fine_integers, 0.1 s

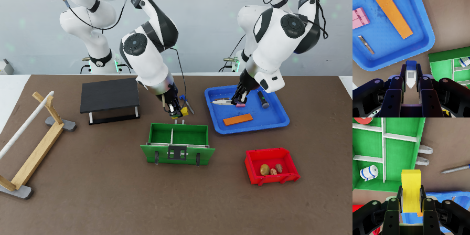R 489 -2 151, -5 35 -94, -100 -10 2, 26. L 459 208 183, -12 -21 -97, 95 -30 -5, 16. Camera 1034 -25 847, -60 1 -80, 1 100 1
48883,-164,15077,-21329,19461,4118,2609,45934,20782,18300,24340,17884,-3341,1633

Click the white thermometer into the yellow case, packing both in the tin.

48894,-178,15076,-21316,19457,4120,0,47455,15389,21126,20214,21591,-2528,41
